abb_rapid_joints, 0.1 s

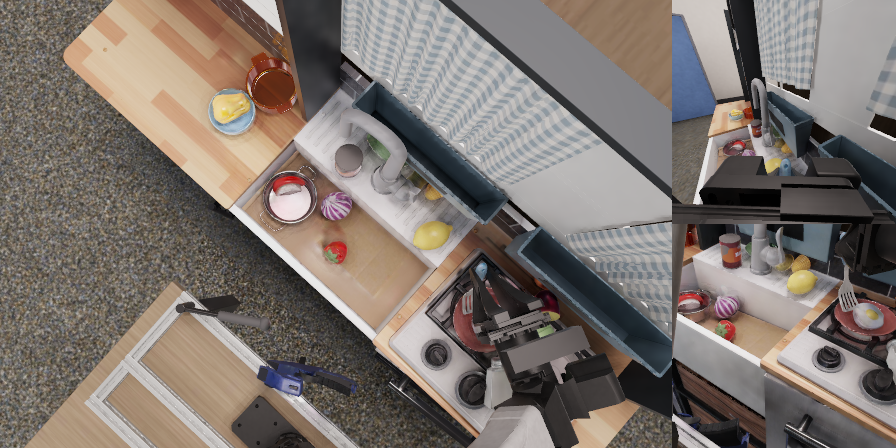R joints -26 108 68 -30 -81 -67, 395 -13 120, 48 87 -14, 87 -49 -4, 15. Camera 267 143 879, 6 6 -100, 67 -74 0
MoveAbsJ [-26.1,108.3,68.2,-30.0,-81.5,-67.4], vmax, fine, tool0;
g_MoveTo 14.9;

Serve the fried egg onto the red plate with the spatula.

MoveAbsJ [-20.8,102.7,67.2,-25.2,-73.6,-59.5], vmax, fine, tool0;
g_MoveTo 0.0;
